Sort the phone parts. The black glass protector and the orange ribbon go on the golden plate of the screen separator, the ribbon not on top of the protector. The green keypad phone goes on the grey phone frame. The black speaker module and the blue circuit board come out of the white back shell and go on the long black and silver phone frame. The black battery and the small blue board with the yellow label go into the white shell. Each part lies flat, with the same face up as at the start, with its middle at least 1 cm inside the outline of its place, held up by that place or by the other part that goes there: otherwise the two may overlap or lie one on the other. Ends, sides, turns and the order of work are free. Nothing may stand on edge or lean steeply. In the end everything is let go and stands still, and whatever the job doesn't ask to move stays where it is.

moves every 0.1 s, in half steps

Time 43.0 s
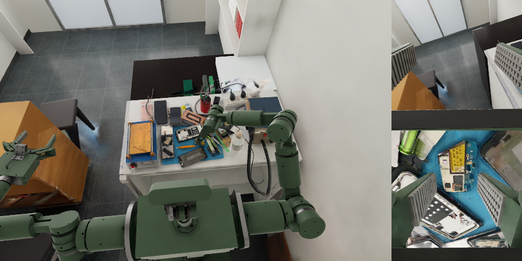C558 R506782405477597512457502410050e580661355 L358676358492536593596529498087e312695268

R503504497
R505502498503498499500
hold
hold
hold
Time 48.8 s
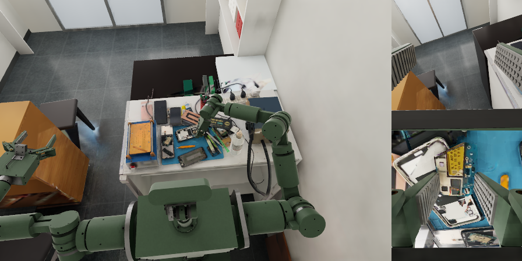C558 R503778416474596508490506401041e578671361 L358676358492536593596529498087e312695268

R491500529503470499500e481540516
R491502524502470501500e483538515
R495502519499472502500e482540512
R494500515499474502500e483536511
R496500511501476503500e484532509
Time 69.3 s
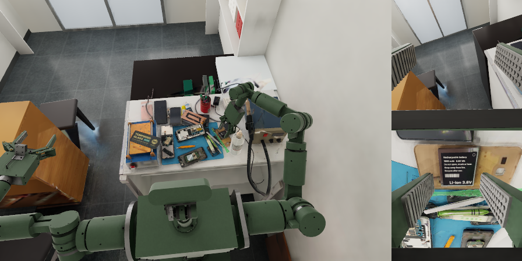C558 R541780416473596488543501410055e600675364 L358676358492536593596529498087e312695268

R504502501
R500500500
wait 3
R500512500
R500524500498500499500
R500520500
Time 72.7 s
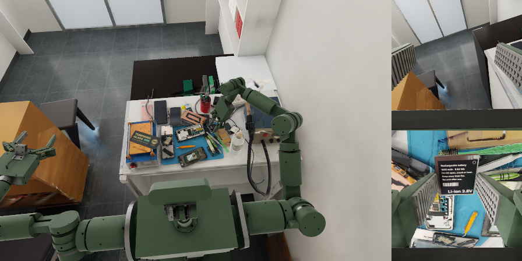C558 R523772421469595493534504406046e589676364 L358676358492536593596529498087e312695268

R381518520502504501500e399560512
R367522505501506503500e398564504
R367522489500506504500e401566496
R380522477498504506500e413562488
R406518472496502505500e428554485
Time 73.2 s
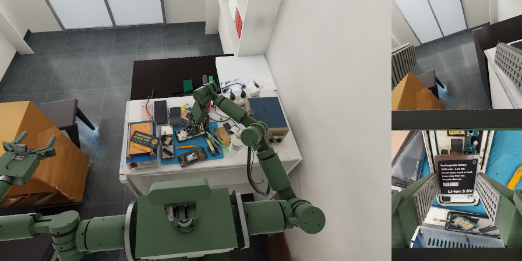C558 R490777420465594494529505404046e564692364 L358676358492536593596529498087e312695268

R444512483e461532489
R479506492e489510496
R494502498e504494501
hold
Re507492503
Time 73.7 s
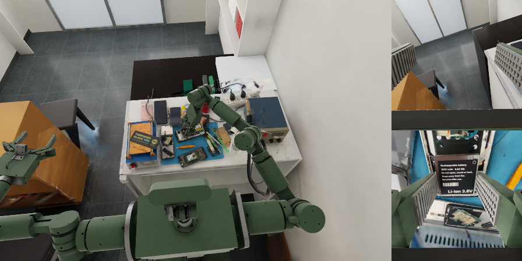C558 R485778418465593494529504404046e559696363 L358676358492536593596529498087e312695268

Re507492503
Re507490503
R502510501e513492505
R502518501501500503500e517492506
R500514500e513490505
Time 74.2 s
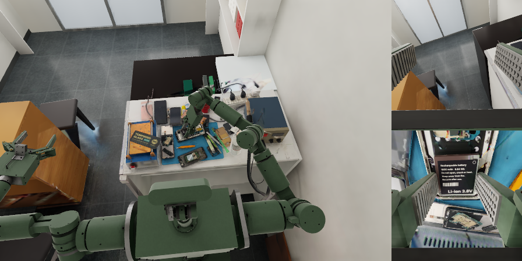C558 R485781418464593494529505404046e561695364 L358676358492536593596529498087e312695268

R502506501
R500504500500500500514
R500500500500500500506
hold
hold
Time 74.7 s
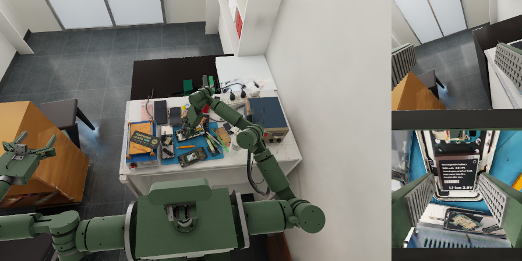C558 R485781418464593494528505404052e561695364 L358676358492536593596529498087e312695268

R500494500
R500488500
R501474498
R501462496
R510438491500500500534
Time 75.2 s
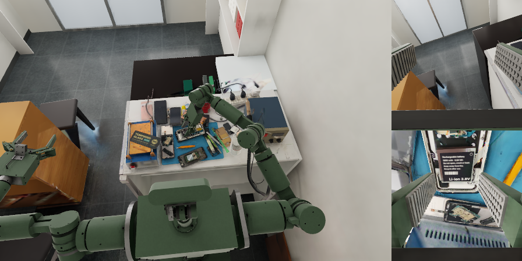C558 R485774417464593494529505404056e562690363 L358676358492536593596529498087e312695268

R515420482500500500534
R523412474500500500525
R529412468500500500507
R532418467
R533424465
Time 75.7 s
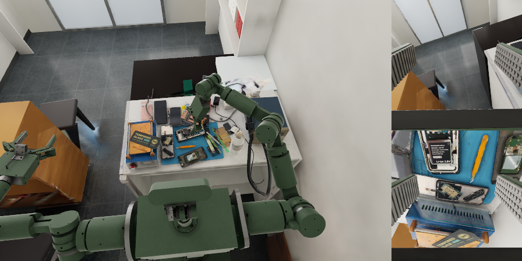C558 R492752409464593493529504404085e573671359 L358676358492536593596529498087e312695268

R518458481
R503488499
hold
hold
hold
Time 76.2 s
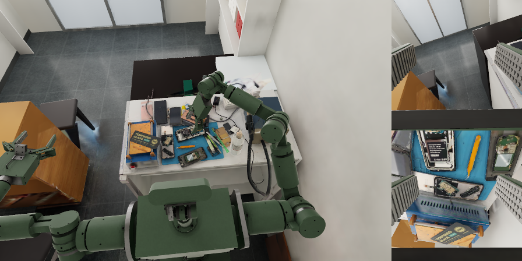C558 R494748408464593494529505404085e575666358 L358676358492536593596529498087e312695268

hold
hold
hold
hold
hold
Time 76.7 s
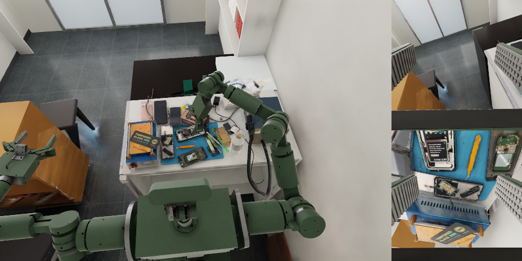C558 R494748408464593494529505404085e575666358 L358676358492536593596529498087e312695268

hold
hold
hold
hold
hold
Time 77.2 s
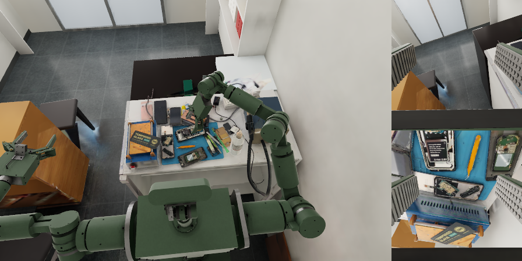C558 R494748408464593494529505404085e575666358 L358676358492536593596529498087e312695268

done
